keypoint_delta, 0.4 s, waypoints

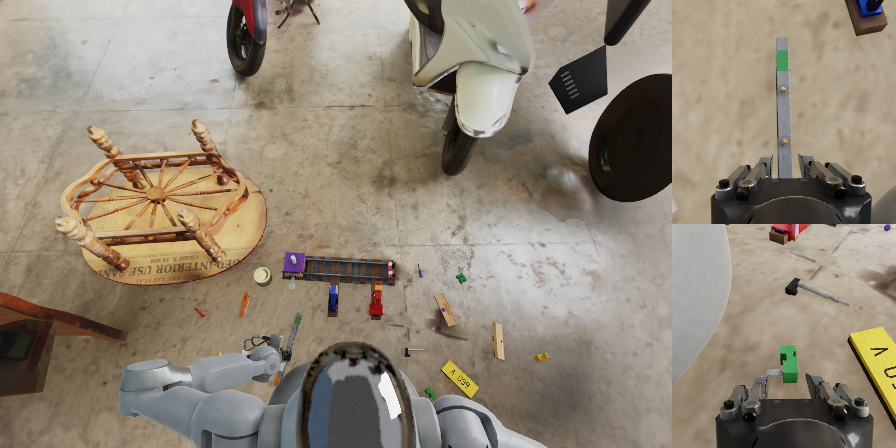R 378 1493 11, -37 71 60, 85 0 53, 41. L -217 1472 203, 7 97 25, 97 -1 -26, 28. Camera 1541, -1 88 47, 100 1 0

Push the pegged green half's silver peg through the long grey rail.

R477530544502499502494498498 L500500500500500500500500500
